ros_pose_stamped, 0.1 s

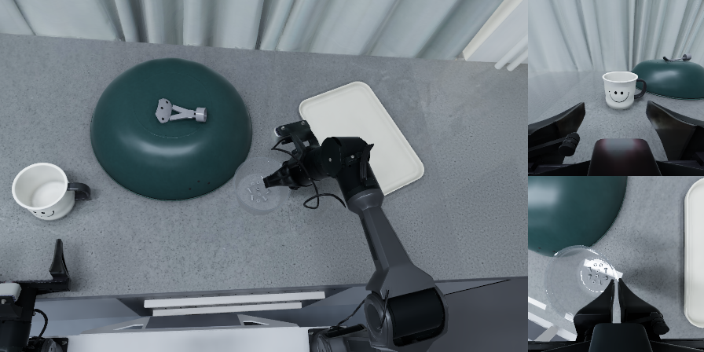R 333 -184 78, 22 22 -95, 37 -92 -13, 5. L 184 300 69, 99 3 -11, 3 -100 -2, 100. Camera -4 4 847, 40 -17 -90, -4 -99 16
right_pose: {position: {x: 0.3325, y: -0.1837, z: 0.0780}, orientation: {x: -0.971, y: -0.181, z: -0.129, w: 0.091}}
right_gripper: {position: 0.0047}
left_pose: {position: {x: 0.1844, y: 0.3004, z: 0.0686}, orientation: {x: -0.747, y: -0.007, z: -0.665, w: 0.017}}
left_gripper: {position: 0.0998}

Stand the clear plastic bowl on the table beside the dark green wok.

right_pose: {position: {x: 0.3365, y: -0.1927, z: 0.0784}, orientation: {x: -0.971, y: -0.190, z: -0.121, w: 0.084}}
right_gripper: {position: 0.0000}
left_pose: {position: {x: 0.1845, y: 0.3003, z: 0.0687}, orientation: {x: -0.746, y: -0.007, z: -0.665, w: 0.016}}
